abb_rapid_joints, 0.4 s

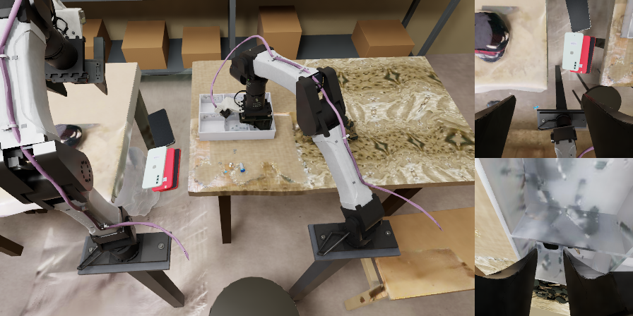R joints 30 142 126 -84 -6 -61, 369 -96 25, -20 0 -98, 98 1 -20, 33. L joints 11 86 111 -87 4 9, 278 349 304, 47 2 -88, 2 -100 -1, 87. Camera -240 40 777, 55 -4 -83, -6 -100 1
T_ROB_R: MoveAbsJ [30.4,142.3,126.1,-83.6,-6.1,-60.6], vmax, fine, tool0;
T_ROB_R: g_MoveTo 33.0;
T_ROB_L: MoveAbsJ [11.2,86.0,110.5,-86.8,4.3,9.3], vmax, fine, tool0;
T_ROB_L: g_MoveTo 86.9;

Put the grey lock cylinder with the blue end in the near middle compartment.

T_ROB_R: MoveAbsJ [30.9,141.6,126.8,-82.8,-3.9,-60.1], vmax, fine, tool0;
T_ROB_R: g_MoveTo 23.9;
T_ROB_L: g_MoveTo 87.0;
